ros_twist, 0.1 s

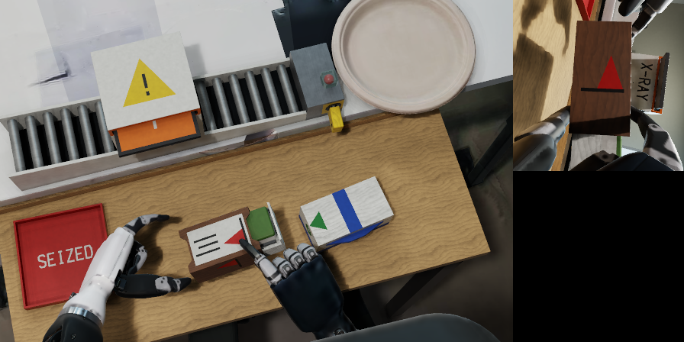R 365 44 41, 78 58 -24, 14 21 97, 50, tips -16 77 179, -17 144 189, -23 86 125, -40 84 125, -57 84 117. L 384 141 44, 11 -93 -35, 98 16 -13, 85, tips 21 74 170, 20 175 172, 26 105 118, 46 107 114, 62 108 107. Camera 123 74 1121, 31 -5 -95, -17 -99 0

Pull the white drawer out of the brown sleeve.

right_twist: {linear: {x: 0.000, y: 0.000, z: 0.000}, angular: {x: 0.00, y: 0.00, z: 0.00}}
right_gripper: {position: 0.000}
right_thumb: {thumb_x: 0.000, thumb_y: 0.000, thumb_z: 0.000}
right_index: {index_x: 0.000, index_y: 0.000, index_z: 0.000}
right_middle: {middle_x: 0.000, middle_y: 0.000, middle_z: 0.000}
right_ring: {ring_x: 0.000, ring_y: 0.000, ring_z: 0.000}
right_little: {little_x: 0.000, little_y: 0.000, little_z: 0.000}
left_twist: {linear: {x: 0.005, y: 0.013, z: -0.022}, angular: {x: 0.03, y: 0.05, z: 0.00}}
left_gripper: {position: 0.089}
left_thumb: {thumb_x: 0.000, thumb_y: 0.000, thumb_z: 0.000}
left_index: {index_x: 0.000, index_y: 0.000, index_z: 0.000}
left_middle: {middle_x: 0.000, middle_y: 0.000, middle_z: 0.000}
left_ring: {ring_x: 0.000, ring_y: 0.000, ring_z: 0.000}
left_little: {little_x: 0.000, little_y: 0.000, little_z: 0.000}
